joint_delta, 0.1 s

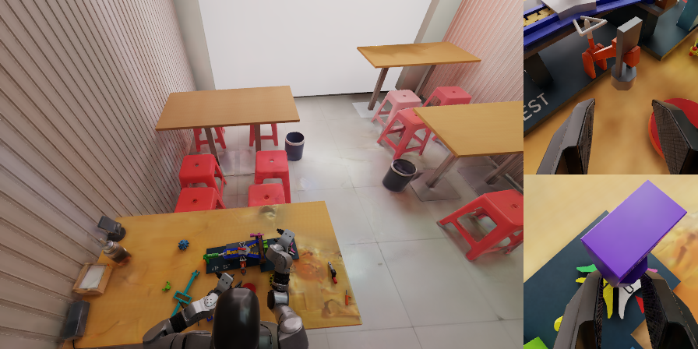R joints -53 7 -27 1 40 69 -76, 379 -182 79, 52 -41 -75, -63 -77 -2, 24. L joints -17 65 -40 -42 -59 24 22, 248 54 65, 67 -55 -50, -63 -77 0, 41. Camera -74 -67 1085, 67 -2 -74, -6 -100 -3

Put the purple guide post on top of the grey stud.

R509499509504494489510487 L500500500500500500500499
